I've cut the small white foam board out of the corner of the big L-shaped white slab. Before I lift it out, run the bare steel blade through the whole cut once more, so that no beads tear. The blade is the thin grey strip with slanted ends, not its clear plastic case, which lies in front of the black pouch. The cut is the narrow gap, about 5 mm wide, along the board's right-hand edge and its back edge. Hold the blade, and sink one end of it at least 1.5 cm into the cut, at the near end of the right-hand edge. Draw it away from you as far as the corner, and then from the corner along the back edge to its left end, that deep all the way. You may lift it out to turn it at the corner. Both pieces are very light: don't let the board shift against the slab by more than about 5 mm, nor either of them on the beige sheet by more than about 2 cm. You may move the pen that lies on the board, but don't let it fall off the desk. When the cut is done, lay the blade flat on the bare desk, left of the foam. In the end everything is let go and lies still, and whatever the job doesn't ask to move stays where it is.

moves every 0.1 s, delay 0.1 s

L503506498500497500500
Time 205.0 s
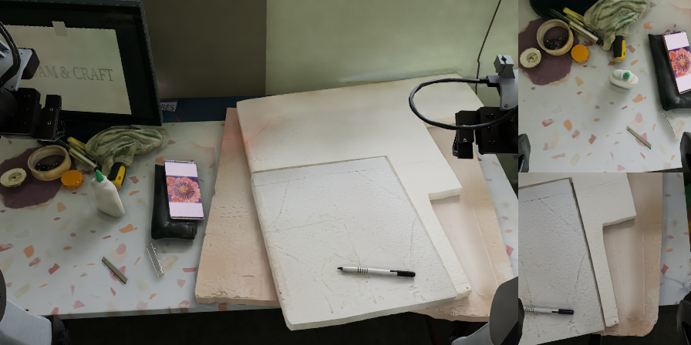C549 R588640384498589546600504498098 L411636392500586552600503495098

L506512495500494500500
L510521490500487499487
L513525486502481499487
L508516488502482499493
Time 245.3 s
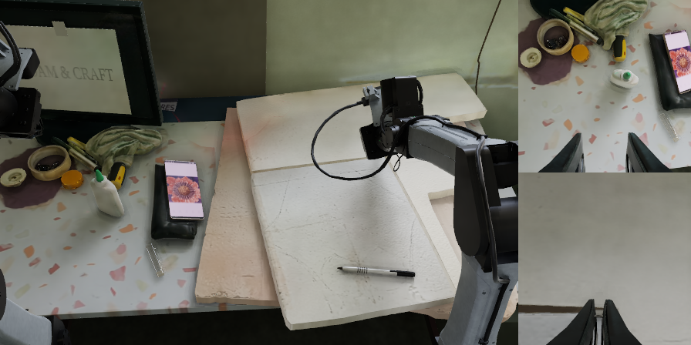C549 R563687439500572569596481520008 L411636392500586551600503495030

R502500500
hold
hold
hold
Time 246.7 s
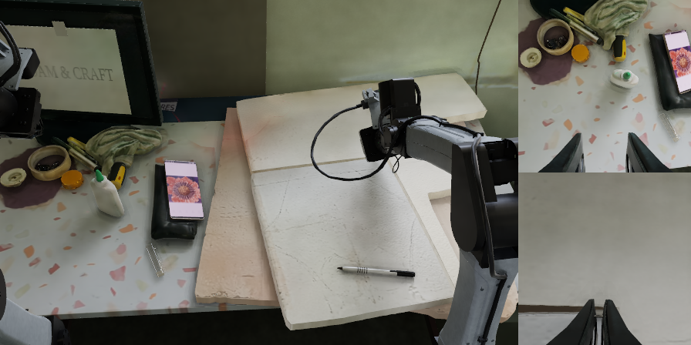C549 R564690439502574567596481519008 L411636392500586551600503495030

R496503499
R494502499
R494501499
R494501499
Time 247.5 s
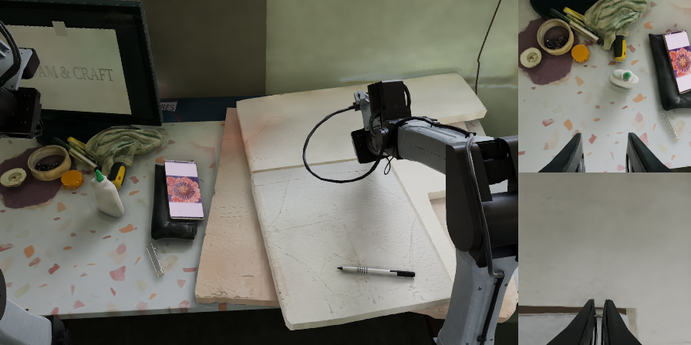C549 R560691439502575567596481519008 L411636392500586551600503495030

R493501498
R491501497
R485500496499500502493
R480500496500500503493
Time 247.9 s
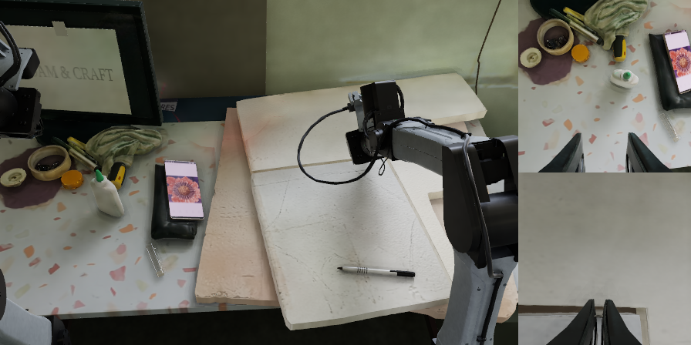C549 R557691438502575566596481519008 L411636392500586551600503495030

R477500496500501504493
R476500495500501504493
R476500495500502503493
R477500495500502503493
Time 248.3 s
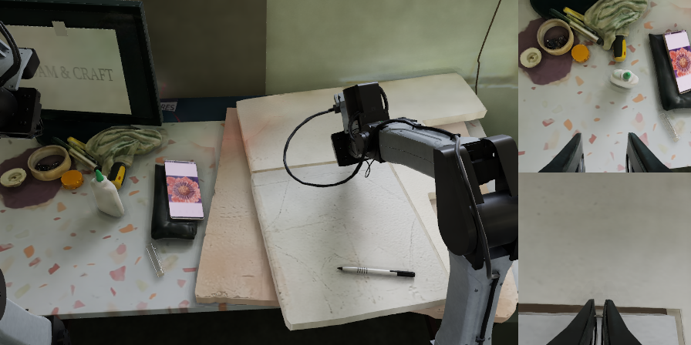C549 R548691436499575566597484520008 L411636392500586551600503495030

R477500496500502503493
R478500496499502503493
R479500496499502503493
R478500496500502503493
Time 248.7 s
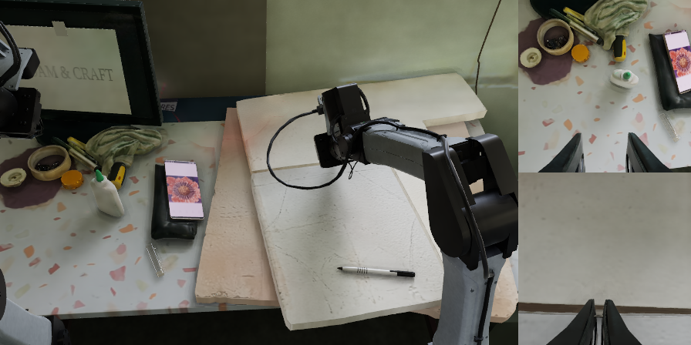C549 R539691435496575566597487520008 L411636392500586551600503495030

R478500495500502503493
R478501495499502503493
R478501495499502503493
R478500496500502503493
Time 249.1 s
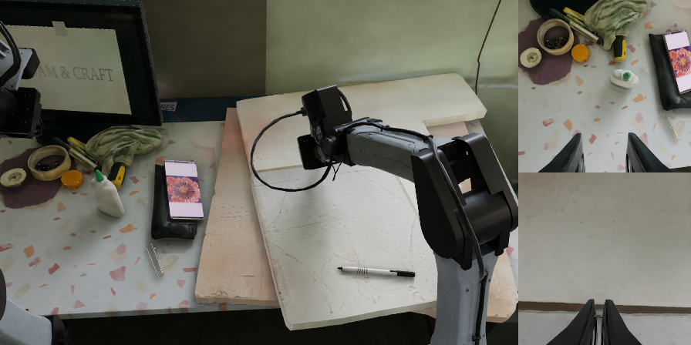C549 R531691433494576565597490520008 L411636392500586551600503495030

R478500495500502503493
R478500496500502502493
R478501496500502502493
R478501496500502502493
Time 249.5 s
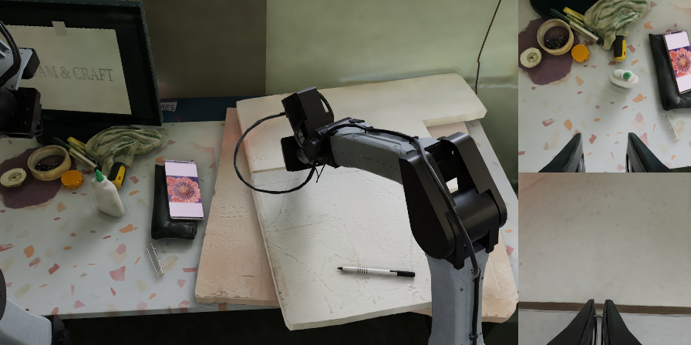C549 R522690432492576565598492520008 L411636392500586551600503495030

R478501495499502502493
R478500496500502502493
R478499496500502503493
R478500496500502503493
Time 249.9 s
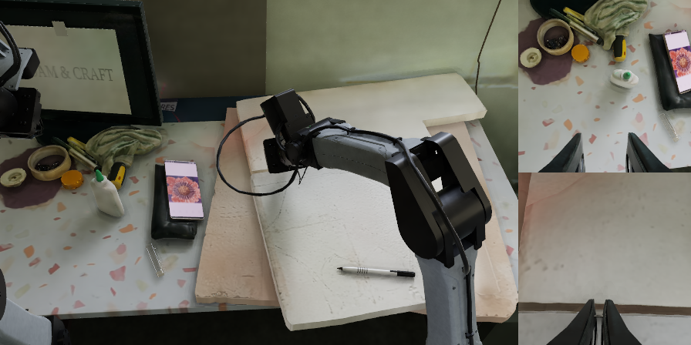C549 R513690430491576565598495520008 L411636392500586551600503495030

R478501496
R478501496
R478501495500502501493
R478501496500502502493
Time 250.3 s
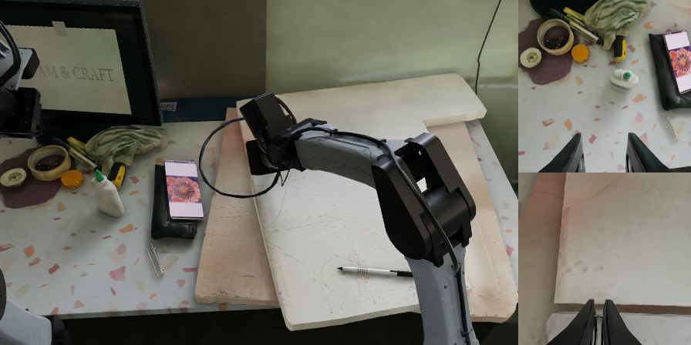C549 R505690428489576564598497520008 L411636392500586551600503495030

R478500496
R478501496
R480501497500502501493
R482501497
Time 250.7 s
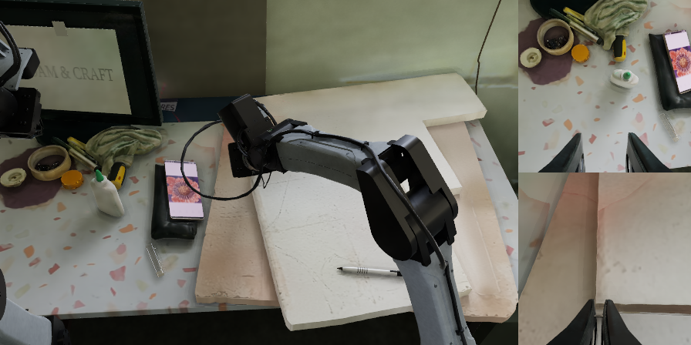C549 R496690427488576564598498520008 L411636392500586551600503495030

R489493498501502502493
R494485498503501503493
R496472497505500504493
R496460496506499506493
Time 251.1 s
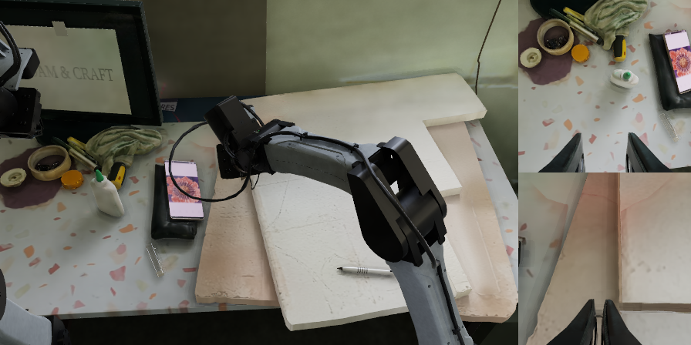C549 R492690426487576564598500520008 L411636392500586551600503495030

R496455495507499507493
R496449496508499508493
R498456497507500506493
R500467499505500505493
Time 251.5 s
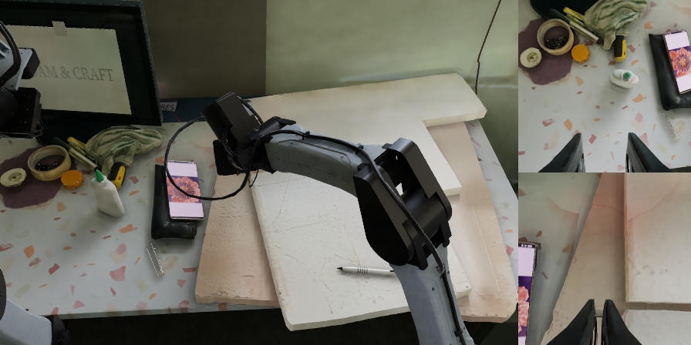C549 R490684424484573566598502521008 L411636392500586551600503495030

R502475499504500504493
R503477499504500503493
R503478499504500503493
R503478499504501503493
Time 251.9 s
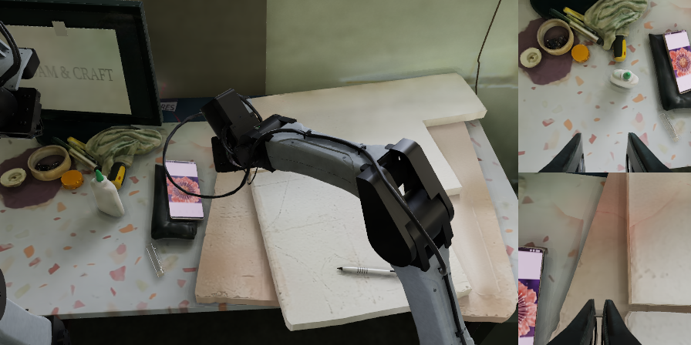C549 R489682424483572567598503522008 L411636392500586551600503495030

R503481499503501502493
R503490500
R502499500
R501503500
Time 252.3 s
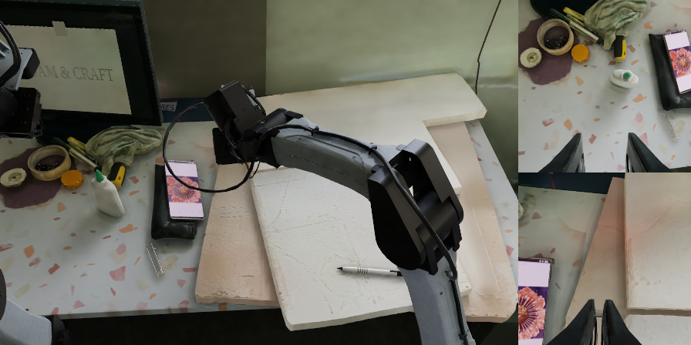C549 R489676424482569570598505521008 L411636392500586551600503495030

R501504499
R501504500
R501503500
R501504499
R501503499
R501503499
R500503499
R501503500
R499503498500497497493
R497503495500495495493
R494503491500490490493
R490503488501486486493
R486500486502483483493
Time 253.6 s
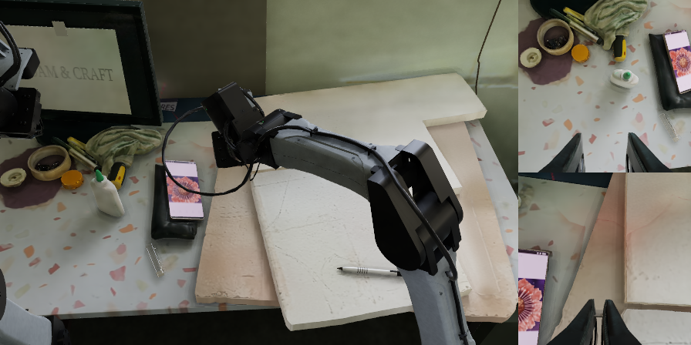C549 R489677422483571568597500525008 L411636392500586551600503495030

R484497487504481481493
R483495489505480481493
R483496491505479481493
R484499491504479480493
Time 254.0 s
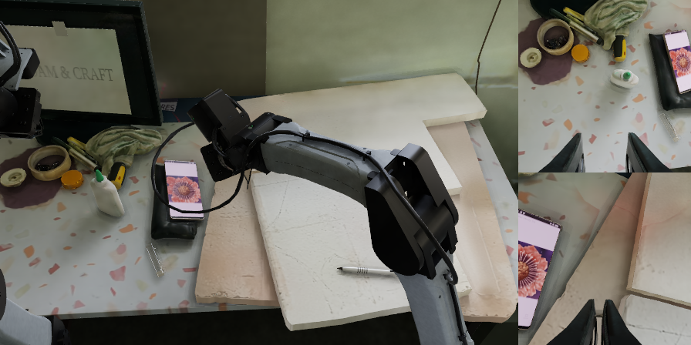C549 R486677416484574565589483542008 L411636392500586551600503495030

R484501491503479480493
R483504490503479479493
R483509489503479479493
R484510489503479479493
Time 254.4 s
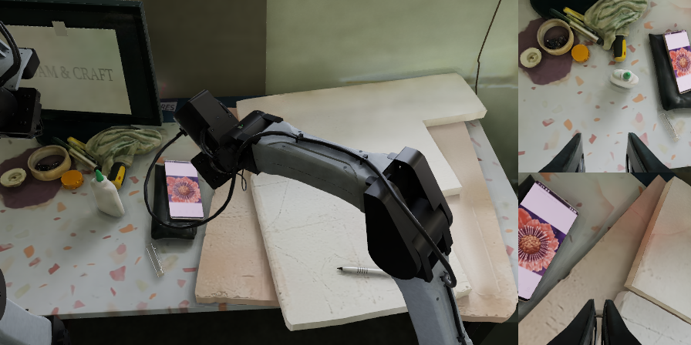C549 R482675411485576563574466558008 L411636392500586551600503495030

R484510489503479479493
R485509490503478479493
R485509490503478479493
R485510489503478479493
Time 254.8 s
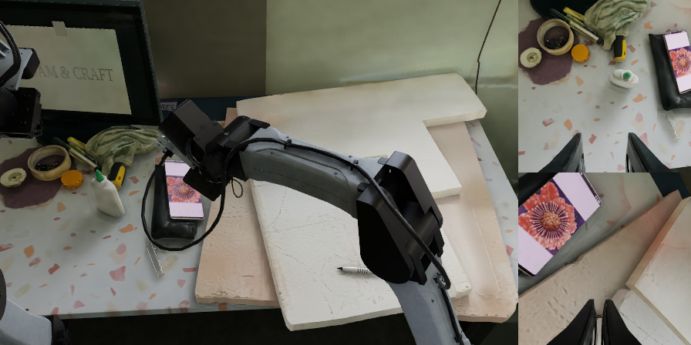C549 R479676405487578561553453571008 L411636392500586551600503495030

R485510489503478480493
R485510488502478480493
R486510488502478479493
R485510489503478480493
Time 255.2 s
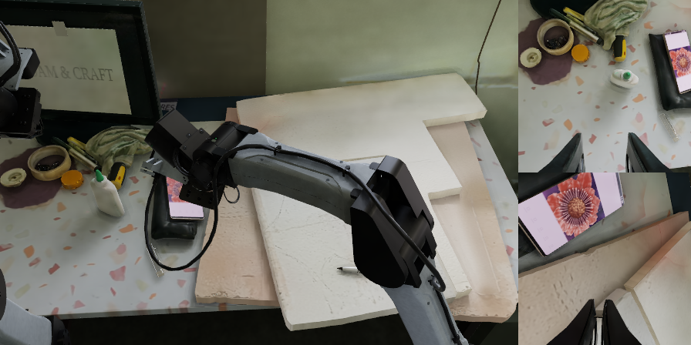C549 R477677400490580560527445579008 L411636392500586551600503495030

R486511488503478480493
R487513488502478480493
R487513488502478480493
R487513488502478480493
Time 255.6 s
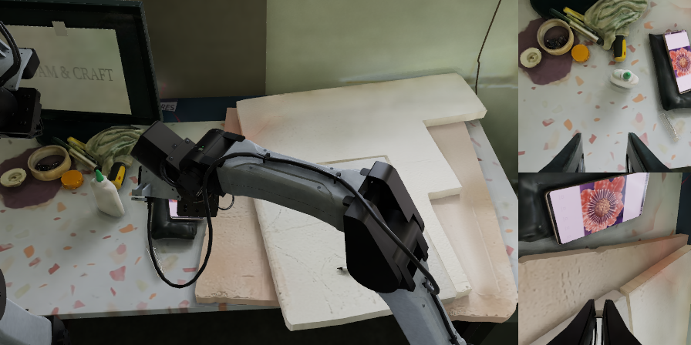C549 R474678395492581559499441581008 L411636392500586551600503495030

R487513487502477480493
R487513487502477480493
R488514487502477480493
R488514487502477480493
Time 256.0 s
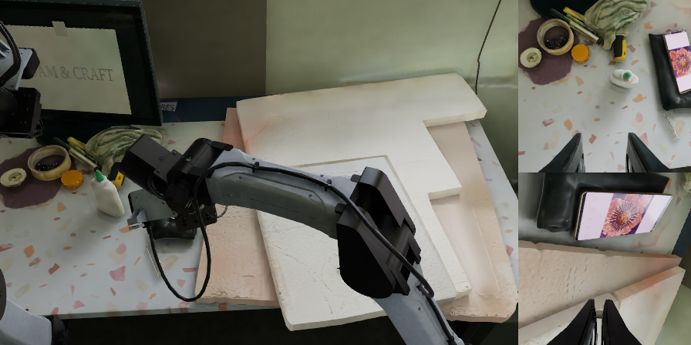C549 R472680389495581558471443577008 L411636392500586551600503495030

R489515486502477479493
R489515486502477479493
R489515487502477480493
R489515487501477480493
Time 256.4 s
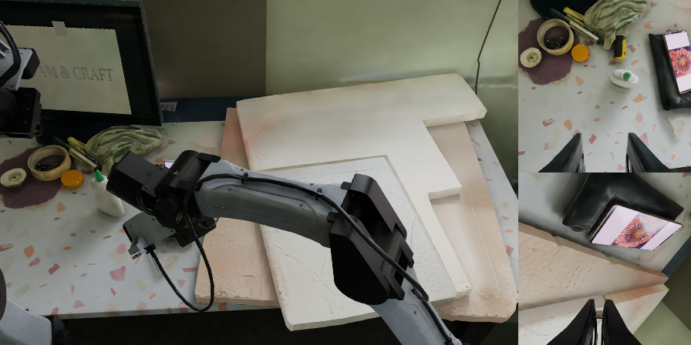C549 R470682384497581558445450567008 L411636392500586551600503495030

R490515487501477480493
R490516486501477480493
R491517485502477480493
R491517486502477480493
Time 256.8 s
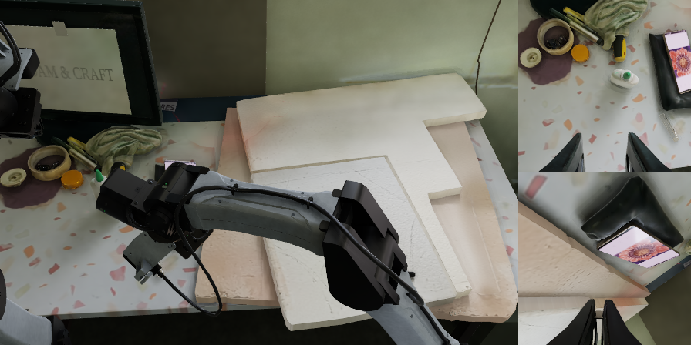C549 R469683379499581558424462553008 L411636392500586551600503495030

R492517486501477479493
R494520486501477478493
R493520486501477478493
R493518485501477479493
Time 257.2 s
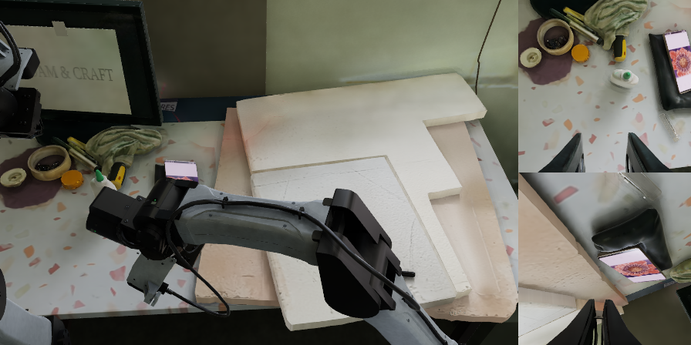C549 R468685374501581559411474537008 L411636392500586551600503495030

R492518485501477479493
R492530487501481483493
R493540489501485486493
R498547491500489487493
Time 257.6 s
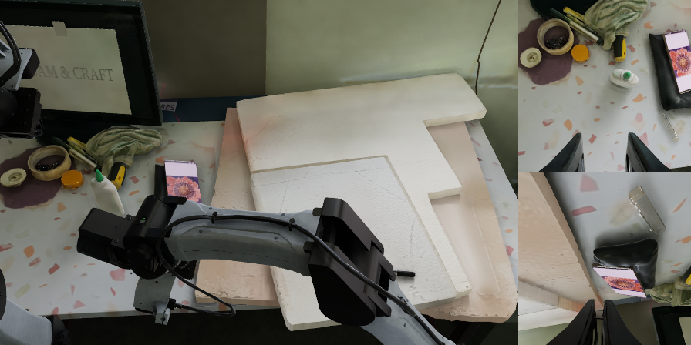C549 R466688369501580560402490516008 L411636392500586551600503495030

R503543494499492488493
R503540496499495490493
R502536497499496493493
R502537497499497494493
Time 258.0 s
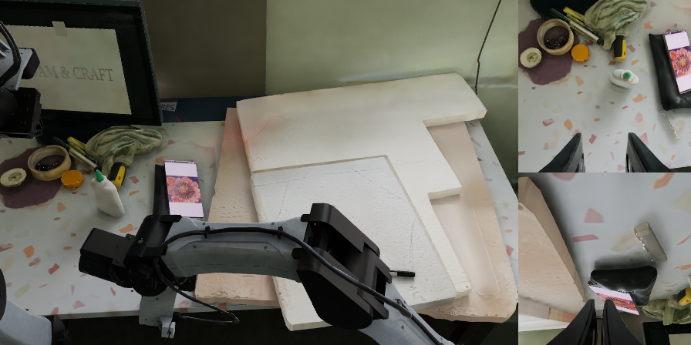C549 R466695367502580560401495509008 L411636392500586551600503495030

R503537496499498493493
R503534496499498493493
R503529497499498493493
R503527498499498494493
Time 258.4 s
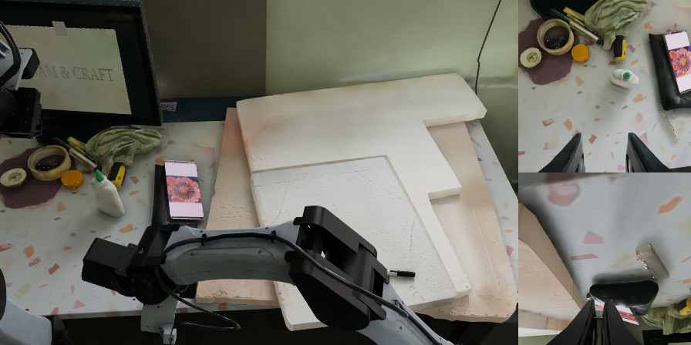C549 R466700366502580560400496509008 L411636392500586551600503495030

R503527498499498494493
R503529498499498494493
R504530498499498494493
R504528498499498494493
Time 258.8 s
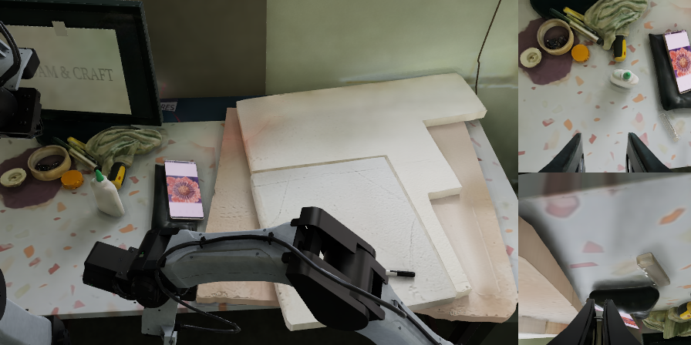C549 R465702366502580560400495509008 L411636392500586551600503495030

R504525498499498494493
R503522498499498494493
R503522498499498494515
R503522498499498494515
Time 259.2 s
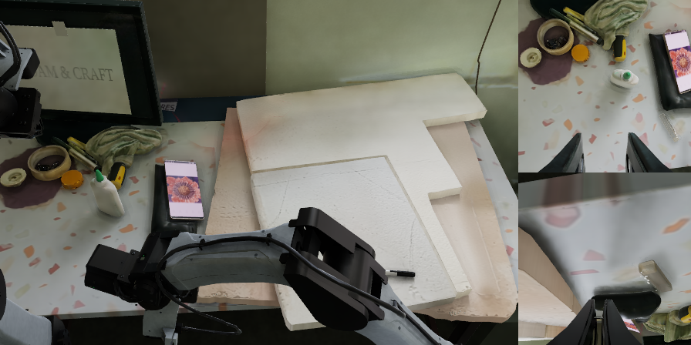C549 R466704366502580560400495509008 L411636392500586551600503495030

R503521498499498494512
R503518498499499495500
R502510499500499497500
R500503500
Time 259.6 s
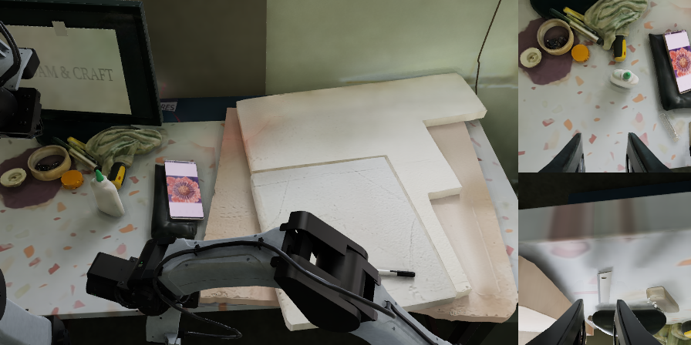C549 R466709366505580560400500508021 L411636392500586551600503495029

hold
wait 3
R500492498
R500485496
R500473493
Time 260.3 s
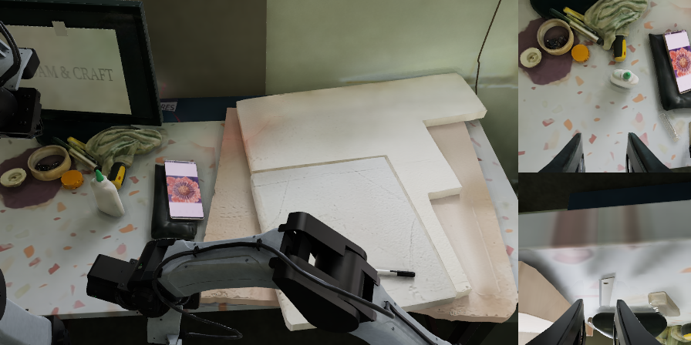C549 R467709366506580560400502507021 L411636392500586551600503495029

R498461493
R497446495501501506500
R499435497501502509500
R502428499502502510500
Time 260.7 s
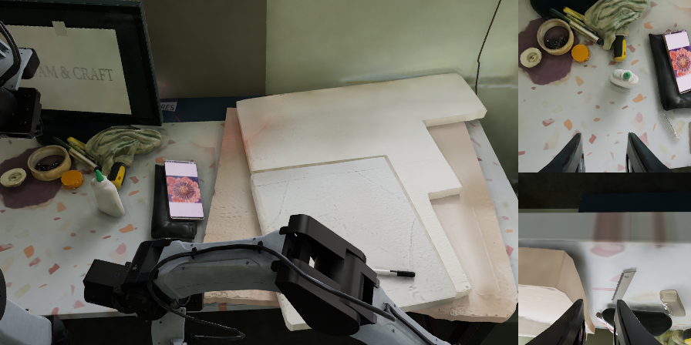C549 R470705363511580559401510505021 L411636392500586551600503495029

R502423499502502512500
R500432499502502512500
R500444500502502511500
R498459500501502510500
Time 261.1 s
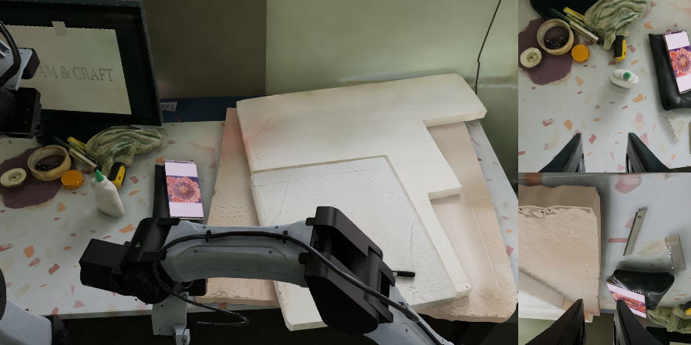C549 R472691362510580559401509505021 L411636392500586551600503495029

R498468500501502509500
R497470500501502509500
R497471500501502509500
R497471500501501509500
R497471500501501509500
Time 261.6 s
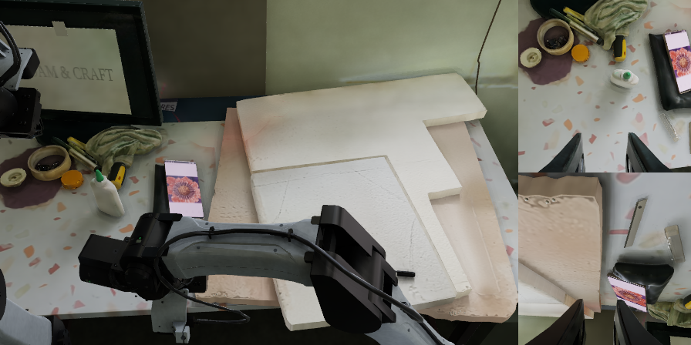C549 R473689362510580559400508506021 L411636392500586551600503495029

R497474500501501508500
R498483500500501505500
R500495500
R500503500
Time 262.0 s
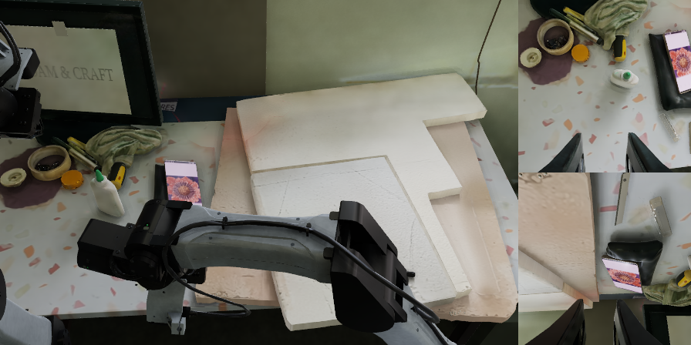C549 R471681362504580560400500507021 L411636392500586551600503495029

R500504500
R500504500
R500504500
R500504500
R500504500
R500504500
R500504500
R500503500
R500503500
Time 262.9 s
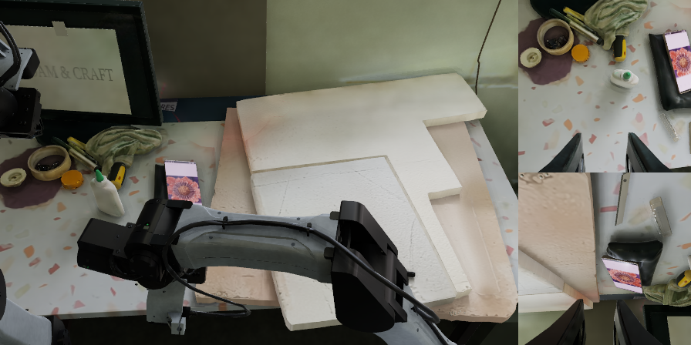C549 R472681362504580560400500507021 L411636392500586551600503495029

R500503501
R500503501
R500503501
R500503501
R500503501
R500503500
R500502500
R500502501
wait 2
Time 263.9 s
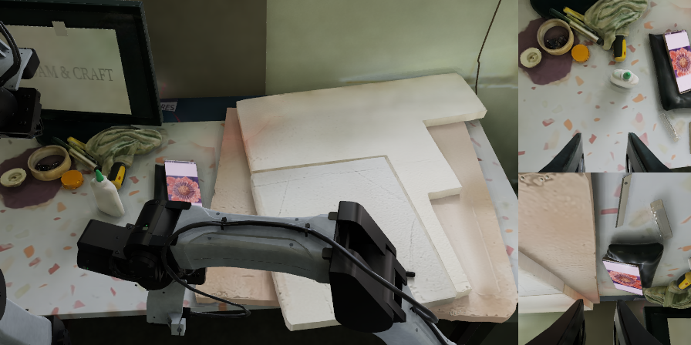C549 R472681362504580560400500507021 L411636392500586551600503495029

done
